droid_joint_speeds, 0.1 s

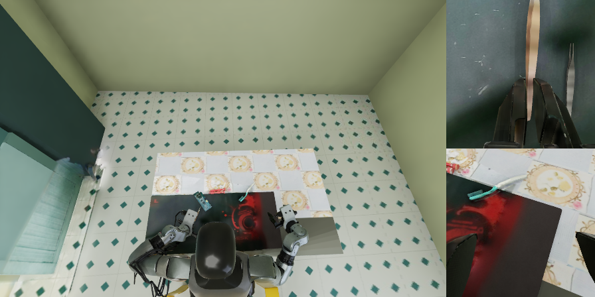R joints -6 -21 -42 -30 -14 51 81, 238 -271 147, 73 33 -59, 40 -92 -3, 82. L joints -18 71 -32 -36 -94 47 44, 189 149 47, 37 -15 -91, -39 -92 -1, 6. Camera 3 -8 1156, 50 0 -87, 0 -100 0

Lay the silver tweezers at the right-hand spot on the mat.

[0.00, 0.00, 0.00, 0.00, 0.00, 0.00, 0.00, 0.00, -0.38, -0.53, -0.42, -0.08, -0.17, 0.31, 0.61, 1.00]
